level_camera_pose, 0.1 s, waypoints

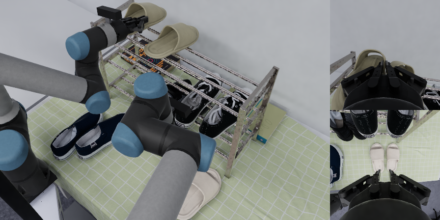R 11 804 496, 16 99 0, 77 -13 -62, 28. L -79 650 942, 66 17 74, 75 -21 -62, 7. Camera 1065, 0 78 63, 100 0 0
R503701374516599500577487438028 L480663485566517574575479438007

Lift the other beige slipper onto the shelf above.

R503701374516599501577488437028 L485670489561512578578480441000
